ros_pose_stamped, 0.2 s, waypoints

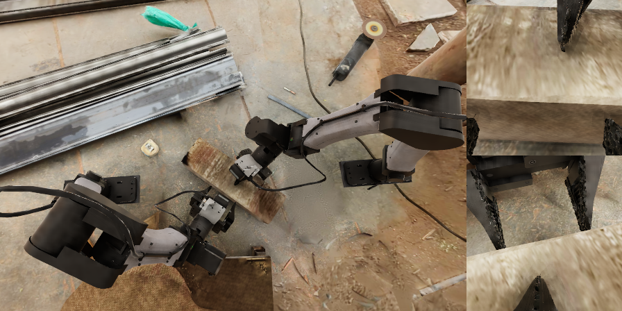R -1 17 139, -52 64 -57, 79 61 -5, 0. L -41 70 106, 69 -53 -49, -62 -79 -1, 88. Camera -88 65 828, 24 -6 -97, -8 -100 4
right_pose: {position: {x: -0.0010, y: 0.0168, z: 0.1391}, orientation: {x: -0.400, y: -0.789, z: -0.188, w: 0.427}}
right_gripper: {position: 0.0000}
left_pose: {position: {x: -0.0412, y: 0.0696, z: 0.1055}, orientation: {x: 0.816, y: -0.283, z: 0.478, w: 0.161}}
left_gripper: {position: 0.0883}

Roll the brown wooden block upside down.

right_pose: {position: {x: 0.0012, y: 0.0166, z: 0.1391}, orientation: {x: -0.401, y: -0.789, z: -0.186, w: 0.426}}
left_pose: {position: {x: -0.0362, y: 0.0645, z: 0.1055}, orientation: {x: 0.816, y: -0.284, z: 0.476, w: 0.163}}
left_gripper: {position: 0.0899}
